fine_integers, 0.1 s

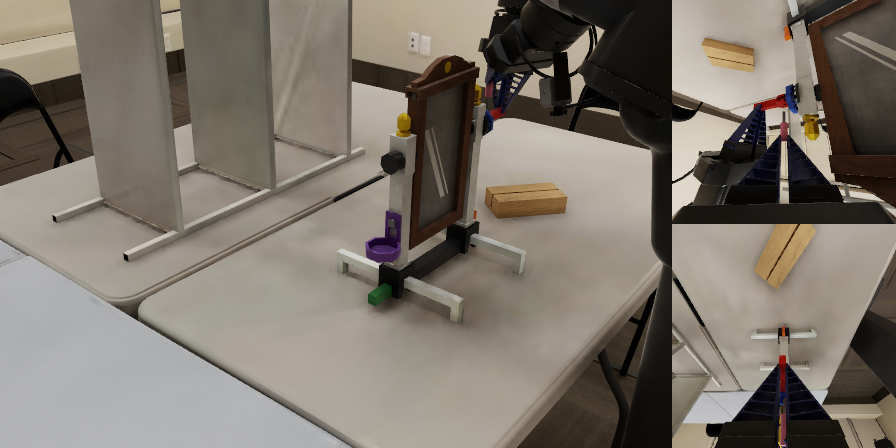R 380 -201 243, 1 21 -98, -100 0 -1, 9. L 372 -145 303, 62 -28 -73, 41 91 0, 10. Camera -206 912 640, 58 -68 -45, -76 -65 0
38048,-20104,24303,-21106,21023,2082,877,37197,-14547,30304,5000,23472,-1967,1028

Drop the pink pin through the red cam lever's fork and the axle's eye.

38068,-20082,24310,-21082,21035,2071,0,37291,-14448,29870,5012,23463,-1902,0
